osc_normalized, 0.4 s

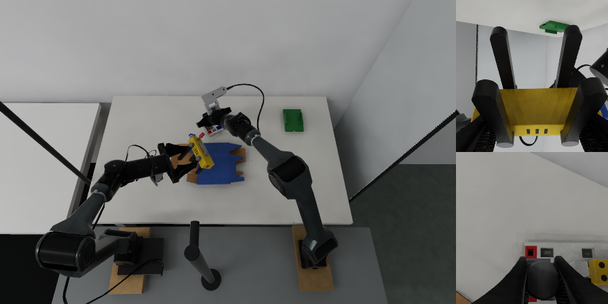R 498 66 104, 56 37 -75, 55 -83 0, 23. L 246 110 230, 43 -85 -31, 88 47 -5, 68. Camera -160 -27 1014, 48 1 -88, 3 -100 0

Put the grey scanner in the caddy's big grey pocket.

[0.032, 0.009, -0.147, -0.035, 0.045, -0.028, 0.74, 0.000, 0.000, 0.000, 0.000, 0.000, 0.000, 0.14]
